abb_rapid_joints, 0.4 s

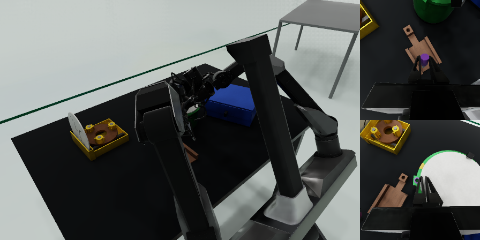R joints 52 117 -99 -3 -30 -5, 456 43 121, 69 35 -64, 45 -89 1, 4. L joints -42 80 -49 1 15 6, 321 142 119, 48 -34 -81, -55 -83 2, 18. Camera -218 593 694, 61 -53 -59, -66 -75 0
T_ROB_R: MoveAbsJ [51.5,116.8,-98.7,-2.5,-30.2,-4.8], vmax, fine, tool0;
T_ROB_R: g_MoveTo 3.7;
T_ROB_L: MoveAbsJ [-41.6,79.5,-49.2,0.8,14.7,6.1], vmax, fine, tool0;
T_ROB_L: g_MoveTo 17.5;

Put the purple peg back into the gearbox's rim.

T_ROB_R: MoveAbsJ [49.6,109.5,-93.9,-1.4,-23.7,-6.9], vmax, fine, tool0;
T_ROB_R: g_MoveTo 34.8;
T_ROB_L: MoveAbsJ [-40.6,81.7,-50.0,-12.4,11.4,9.8], vmax, fine, tool0;
T_ROB_L: g_MoveTo 0.0;
